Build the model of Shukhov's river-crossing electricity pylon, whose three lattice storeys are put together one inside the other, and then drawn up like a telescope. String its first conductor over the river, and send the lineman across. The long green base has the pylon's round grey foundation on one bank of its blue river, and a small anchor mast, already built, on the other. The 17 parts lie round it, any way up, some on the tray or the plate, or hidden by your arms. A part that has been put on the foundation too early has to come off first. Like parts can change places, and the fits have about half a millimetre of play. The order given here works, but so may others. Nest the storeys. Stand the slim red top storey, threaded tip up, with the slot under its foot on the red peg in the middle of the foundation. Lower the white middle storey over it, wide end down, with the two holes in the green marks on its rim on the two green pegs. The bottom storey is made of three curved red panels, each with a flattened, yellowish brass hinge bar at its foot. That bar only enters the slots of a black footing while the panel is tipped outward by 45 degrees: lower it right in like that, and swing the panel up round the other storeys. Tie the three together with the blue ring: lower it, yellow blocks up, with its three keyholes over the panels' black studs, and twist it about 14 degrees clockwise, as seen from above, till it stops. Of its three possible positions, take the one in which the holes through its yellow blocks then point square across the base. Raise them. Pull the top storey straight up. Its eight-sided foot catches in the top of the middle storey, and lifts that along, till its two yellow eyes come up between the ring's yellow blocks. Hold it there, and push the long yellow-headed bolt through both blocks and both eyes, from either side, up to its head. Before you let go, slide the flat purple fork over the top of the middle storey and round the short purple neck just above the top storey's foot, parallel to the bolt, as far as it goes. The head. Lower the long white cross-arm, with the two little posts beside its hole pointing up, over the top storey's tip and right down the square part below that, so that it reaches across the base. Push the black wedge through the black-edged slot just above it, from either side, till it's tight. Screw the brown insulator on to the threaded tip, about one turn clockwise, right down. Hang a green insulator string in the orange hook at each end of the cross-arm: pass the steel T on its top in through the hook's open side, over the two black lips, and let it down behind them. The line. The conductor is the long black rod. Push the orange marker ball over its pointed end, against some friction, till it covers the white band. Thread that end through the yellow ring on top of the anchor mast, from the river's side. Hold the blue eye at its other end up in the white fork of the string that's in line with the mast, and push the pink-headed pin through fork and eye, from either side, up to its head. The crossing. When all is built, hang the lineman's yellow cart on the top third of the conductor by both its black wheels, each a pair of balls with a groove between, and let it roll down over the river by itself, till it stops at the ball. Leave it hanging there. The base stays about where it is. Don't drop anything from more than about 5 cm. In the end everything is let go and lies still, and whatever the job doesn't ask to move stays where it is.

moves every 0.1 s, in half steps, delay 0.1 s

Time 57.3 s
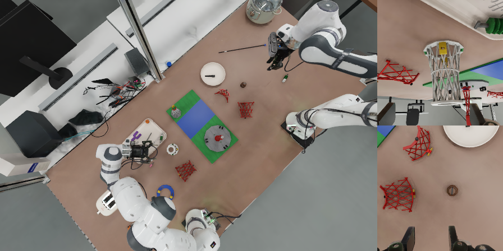C582 R619710366491599491507510599042e707627285 L447764240585552497504499600084e462669172

L502478521497490494500
L505474521499494496500
L506474520500494494500
L507476518500494494500
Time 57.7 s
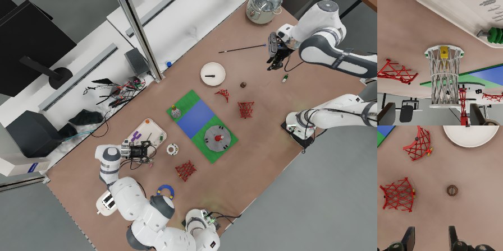C582 R619710366491599491507510599042e707627285 L447763241586551498502501600084e461670172

L506482514
L503490508
L501496504
hold
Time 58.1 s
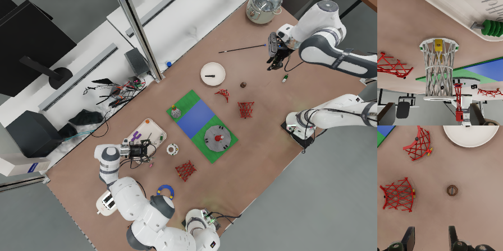C582 R619710366491599491507510599042e707627285 L448761243587550500500500600084e461670172

hold
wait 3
L521512501
L542524502
L567536503
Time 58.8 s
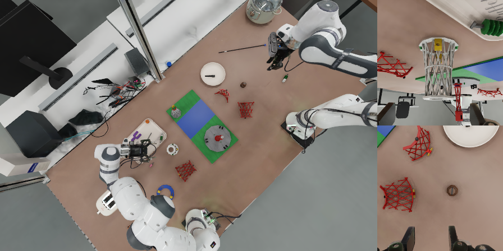C582 R619710366491599491507510599042e707627285 L449761243587549499500501600084e462670173

L583546503
L591548501
L588540496504498504500
L572524492507498504500
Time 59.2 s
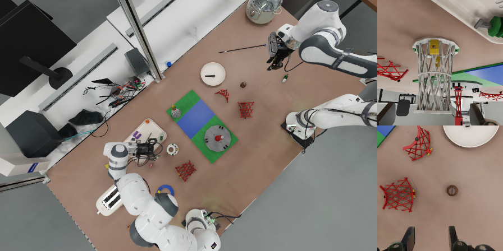C582 R619710367491599491507510599042e707627285 L460770245587549498500503600084e466670175

L559512488507498504500
L549506487509498503500
L545504488509498503500
L538504490507500504500
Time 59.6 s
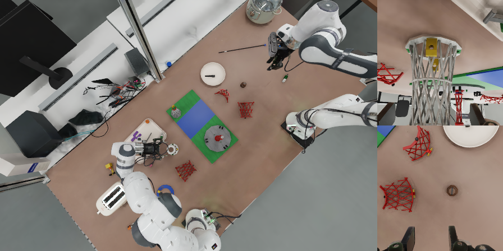C582 R619710367491599491507510599042e707627285 L466772245587549499500503600084e468668176

L535506490507500504500
L531506491507500504500
L531506491507500504500
L525504491507500504500
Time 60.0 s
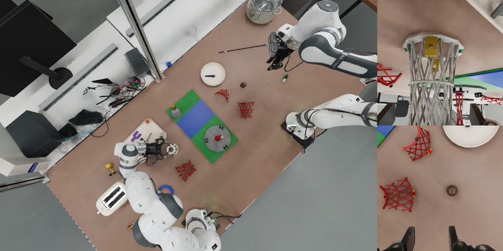C582 R619710367491599491507510599042e707627285 L470774245587549499500503600084e470666176

L525504491507500504500
L525506491507500504500
L522504491509500503500
L520500491509500503500
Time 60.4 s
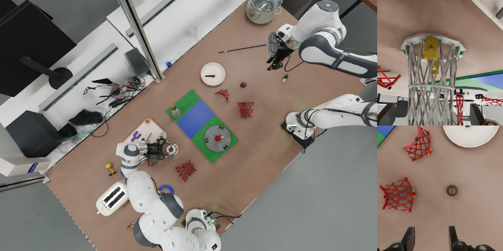C582 R619710367491599491507510599042e707627285 L471775245587549499500503600084e470666176

L517498491507500504500
L514496491507500504500
L513496493507500504500
L514496491507500504500
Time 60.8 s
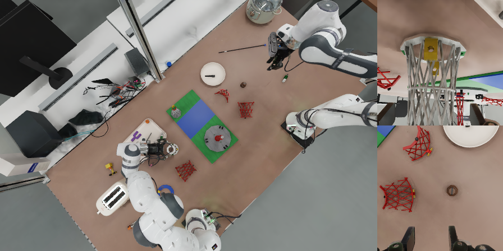C582 R619710367491599491507510599042e707627285 L471776245587549499500502600084e471666176

L514494491506500503500
L513496487
L508500489
L504504490
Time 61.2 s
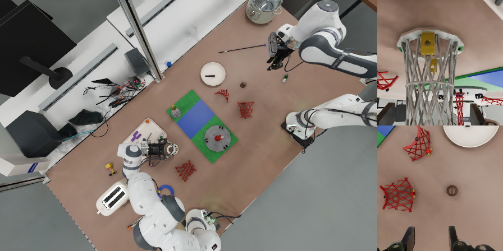C582 R619710367491599491507510599042e707627285 L473774244586551501500500600084e472663175

L499506496
L497504500
L496502501
L494502503
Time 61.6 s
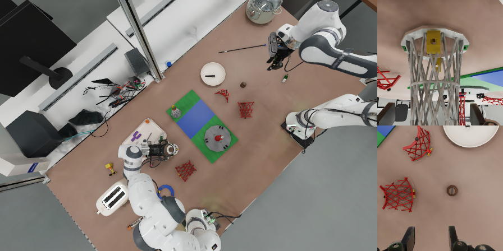C582 R619710367491599491507510599042e707627285 L474775243586550501499500600084e472662174

L497502503
L497504503
L497504503
L497504503
L497504503
L497504503
L497504503
L496504501
L497504500
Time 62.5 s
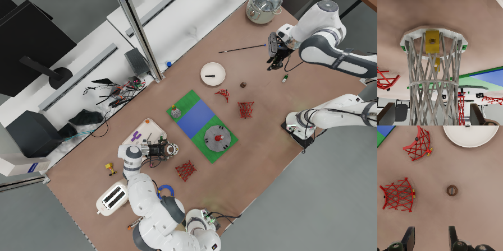C582 R619710367491599491507510599042e707627285 L473775244586550501499499600084e471663174

hold
hold
hold
hold
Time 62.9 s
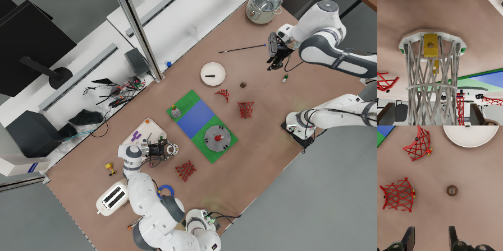C582 R619710367491599491507510599042e707627285 L473776244586550501499499600084e471663174

L500496497
L500496497
L501496496499500499460
L501496496499500499460
L500498497499500499460
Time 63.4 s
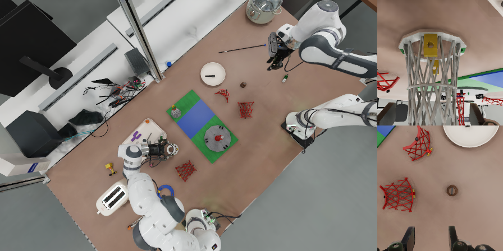C582 R619710367491599491507510599042e707627285 L473775244586550501500499600076e471663174

L500498497500500500460
L500500500500500500460
L500500500500500500460
L500500500500500500460
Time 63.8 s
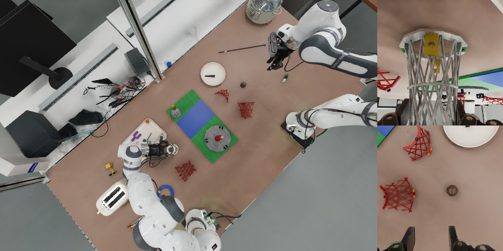C582 R619710367491599491507510599042e707627285 L473775244587550500500500600053e471663174

L500500500500500500460
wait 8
L503472500
L503444500
L513416504499496501490
L523396505499494501490
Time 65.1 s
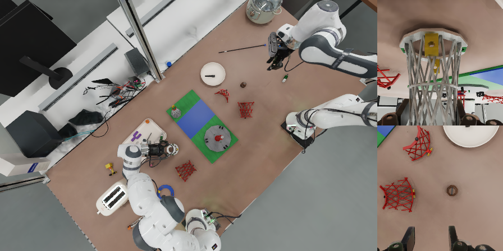C582 R619710367491599491507510599042e707627285 L473772244587549500500500600053e472661173

L545388508500488503490
L568390507501484501490
L601384511501478501490
L623380519501470501490
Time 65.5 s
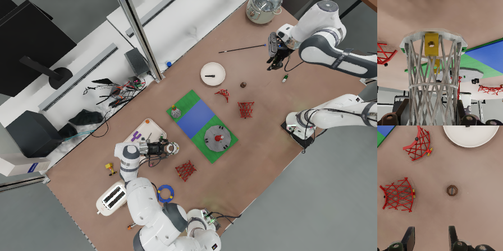C582 R619710367491599491507510599042e707627285 L478756247587549503496501600053e477653167

L639380526503464503490
L649380525503460503490
L652386522503458503490
L653394518501458501490
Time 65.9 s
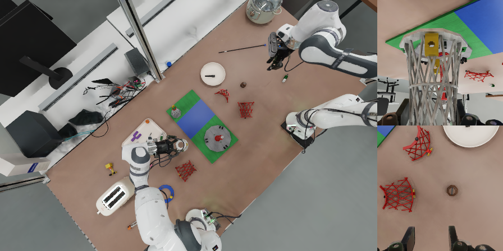C582 R619710367491599491507510599042e707627285 L498739254586550515482501598053e489640157

L654406519501456501490
L654414519501454501490
L656426520501452501490
L657434519501452501490
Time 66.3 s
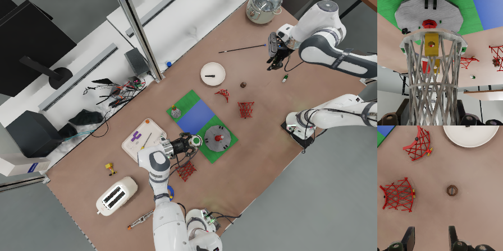C582 R619710367491599491507510599042e707627285 L521725260581550530465500594053e501631143

L656444517501452501490
L653452518500452500490
L640466516499454501490
L626478514499458501490
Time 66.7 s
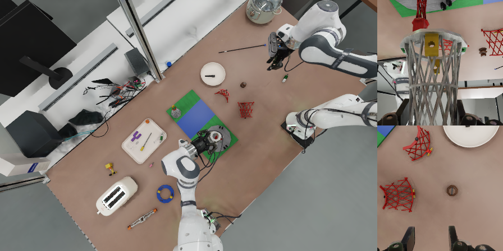C582 R619710367491599491507510599042e707627285 L547717266573549547446500584053e511628133

L581510506499468501490
L538540498499476499490
L500542494499484499490
L482536496499488501490
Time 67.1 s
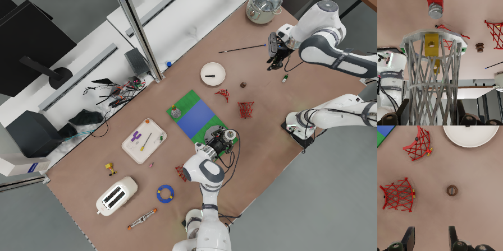C582 R619710367491599491507510599042e707627285 L560718267568549554438501578053e515628130

L480526500500492503490
L482516502503492503490
L483512500503492503490
L483510500503492503490
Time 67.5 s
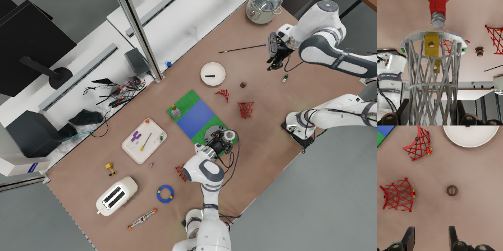C582 R619710367491599491507510599042e707627285 L560720267567550555437501577053e514628131

L487510499501494501490
L493508496
L497504497
hold
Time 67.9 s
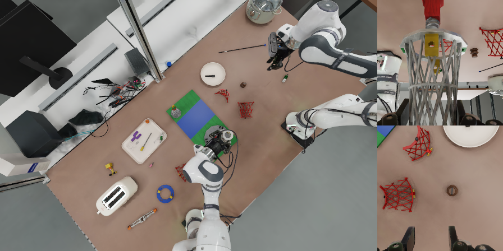C582 R619710367491599491507510599042e707627285 L558721267566550557435500576053e514628131

hold
hold
hold
hold
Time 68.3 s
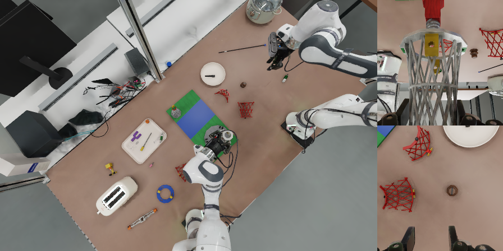C582 R619710367491599491507510599042e707627285 L558721267566550557435500576053e514628131

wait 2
L500520500
L500542500
L500566500
L500582500
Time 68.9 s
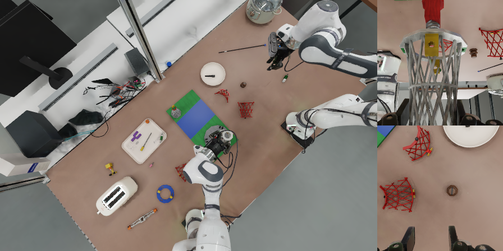C582 R619710367491599491507510599042e707627285 L558724267565549558434499575053e514628133

L500590503
L501590504
L502588507
L502584507
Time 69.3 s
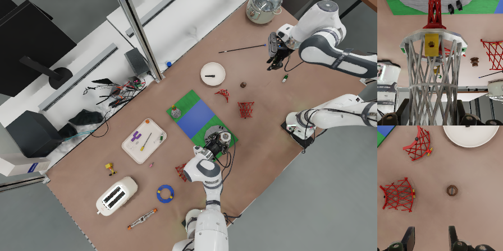C582 R619710367491599491507510599042e707627285 L558737266565550557434500575053e513630140

L502580510
L503572511
L503554514
L504544515
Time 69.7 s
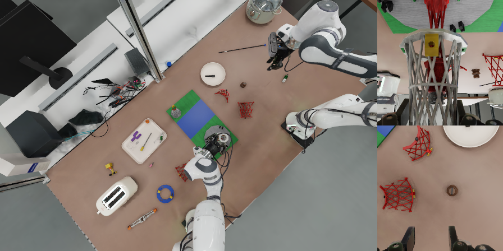C582 R619710367491599491507510599042e707627285 L557747265564551557434499575053e512632147

L506534517
L506528517
L506524517
L506520517
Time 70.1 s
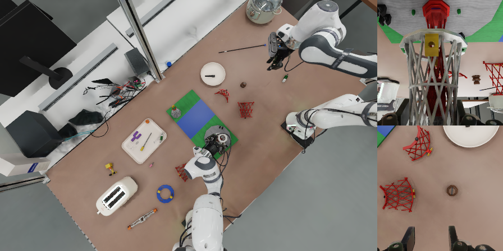C582 R619710367491599491507510599042e707627285 L557754265564552557434499575053e511634151

L507514515
L507514515
L506514514
L506516514
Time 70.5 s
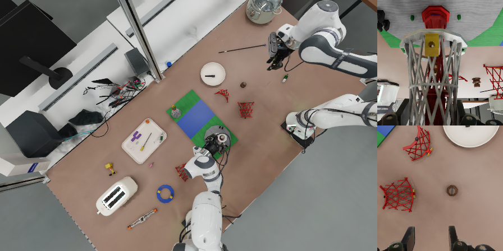C582 R619710367491599491507510599042e707627285 L557756265564552557434499575053e511635154

L506512514
L506508514
L506502514
L506498514
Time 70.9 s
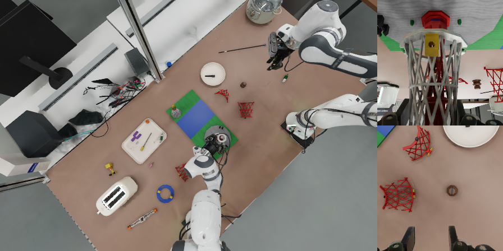C582 R619710367491599491507510599042e707627285 L557758265564552556434499575053e511635155

L507498513
L507498513
L504500513
L502500510
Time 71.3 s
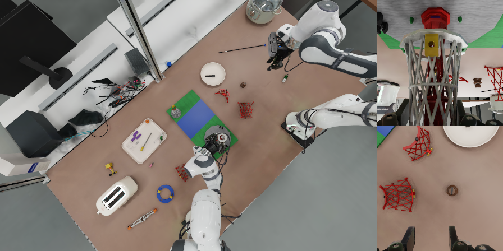C582 R619710367491599491507510599042e707627285 L558758266565550557435500576053e510636156

L499500507
L499500501
hold
L501498496
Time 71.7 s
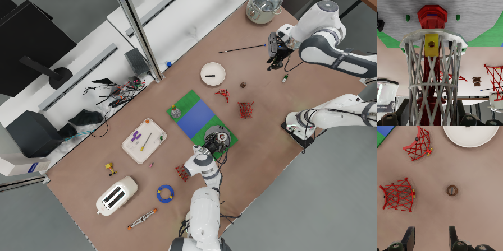C582 R619710367491599491507510599042e707627285 L558758267566550557434500575053e510636157

L501498496
L501498496
L501498496
L501498496
L501498496
L500498497
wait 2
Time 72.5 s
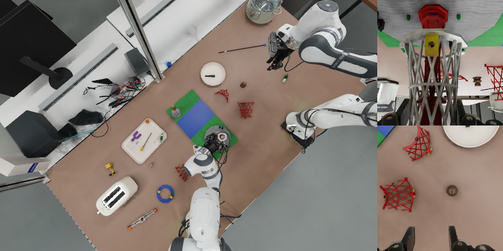C582 R619710367491599491507510599042e707627285 L558758267566550557435500576053e510636157

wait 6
L500504497
L500508497
L500512497
L501516496
L500520497
L501524499
L501520501
L500518503
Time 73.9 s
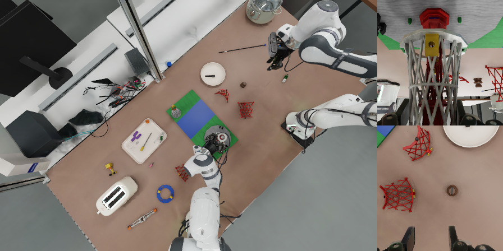C582 R619710367491599491507510599042e707627285 L558759266566550556435500576053e510636157

L501516504
L500514506
L500514506
L500514506
L500512506
L502508507
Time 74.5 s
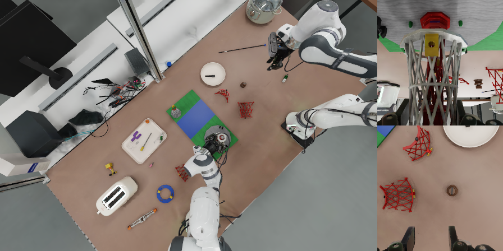C582 R619710367491599491507510599042e707627285 L558761266565550556435500576053e510637158

L502504507
L500498508
L500496508
L500496506
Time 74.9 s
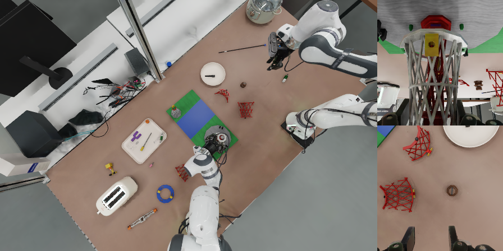C582 R619710367491599491507510599042e707627285 L558762266566550557435500576053e510637159

hold
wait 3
L500510500
L500518500
L500522500
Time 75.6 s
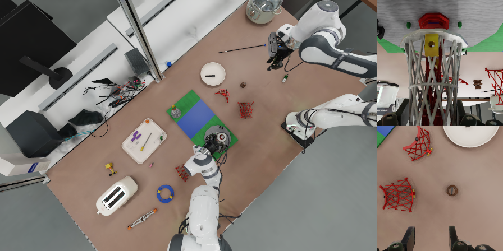C582 R619710367491599491507510599042e707627285 L558762267566550557434500576053e509638160

L500524500
L500522500
L501520501
L501520501
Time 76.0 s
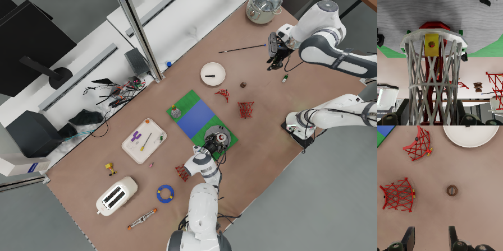C582 R619710367491599491507510599042e707627285 L558765267566550557434500576053e509639162

L501514501
L501508501
hold
hold
